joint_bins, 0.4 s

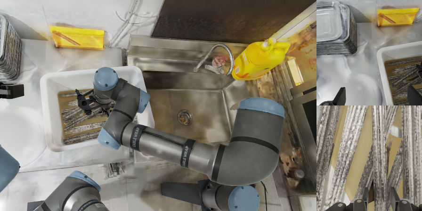R joints -29 -124 -88 -58 90 -55, 438 161 42, 0 0 -100, 90 44 0, 34. L joints -45 -54 -110 -86 71 42, 375 424 416, 47 0 -88, -1 -100 -1, 88. Camera 146 196 955, 30 -30 -91, -10 -95 28

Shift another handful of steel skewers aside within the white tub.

128 128 129 127 128 128 101 128 128 128 128 128 128 255
